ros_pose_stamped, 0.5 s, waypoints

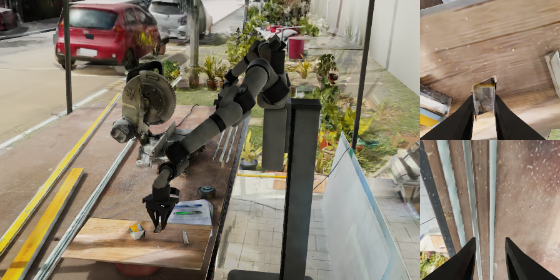R 271 -585 129, 0 -14 -99, 100 -1 1, 29. L 340 615 119, 3 17 -98, -98 19 1, 20. Camera 12 1789 853, 13 -93 -34, -99 -14 0
right_pose: {position: {x: 0.2710, y: -0.5846, z: 0.1293}, orientation: {x: 0.707, y: 0.703, z: -0.048, w: 0.051}}
right_gripper: {position: 0.0294}
left_pose: {position: {x: 0.3398, y: 0.6148, z: 0.1193}, orientation: {x: -0.633, y: 0.769, z: 0.059, w: 0.065}}
left_gripper: {position: 0.0204}

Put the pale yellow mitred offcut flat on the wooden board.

right_pose: {position: {x: 0.2711, y: -0.5846, z: 0.1293}, orientation: {x: 0.707, y: 0.704, z: -0.048, w: 0.051}}
right_gripper: {position: 0.0299}
left_pose: {position: {x: 0.3376, y: 0.6192, z: 0.1095}, orientation: {x: -0.631, y: 0.771, z: 0.056, w: 0.065}}
left_gripper: {position: 0.0000}
